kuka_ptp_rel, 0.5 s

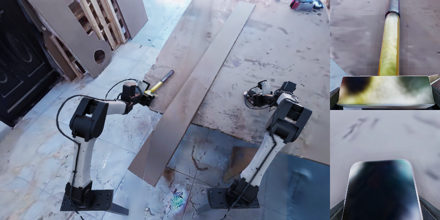R joints -35 143 109 -27 -42 -43, 528 -540 20, 68 35 -64, 38 -92 -9, 62. L joints -19 135 83 21 13 9, 562 78 23, 71 -48 -51, -57 -82 -2, 84. Camera -97 -28 837, 55 0 -83, -1 -100 -1

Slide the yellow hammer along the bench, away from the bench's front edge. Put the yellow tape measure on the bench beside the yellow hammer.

R: PTP_REL {A1 4.75, A2 -3.14, A3 -6.94, A4 6.57, A5 3.67, A6 5.39}
R: GRIP(20.8)
L: PTP_REL {A1 -0.59, A2 7.72, A3 13.49, A4 -4.24, A5 -2.95, A6 -2.01}
L: GRIP(43.4)
